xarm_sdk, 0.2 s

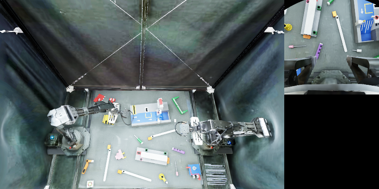R -1 -271 254, 2 29 -96, 100 0 2, 62. L 175 204 31, -1 0 -100, 99 -14 -1, 48. Camera -204 28 1219, 43 -3 -90, -1 -100 3
right.set_servo_cartesian([-1.1, -271.4, 253.8, 178.8, -17.0, 90.4])
right.set_gripper_position(850)
left.set_servo_cartesian([175.5, 203.8, 30.6, -179.6, 0.0, 81.8])
left.set_gripper_position(666)

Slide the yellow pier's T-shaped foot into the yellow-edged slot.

right.set_servo_cartesian([-1.0, -271.5, 253.9, 178.9, -17.0, 90.2])
left.set_servo_cartesian([174.5, 205.7, 29.6, -179.5, -0.3, 81.7])
left.set_gripper_position(655)
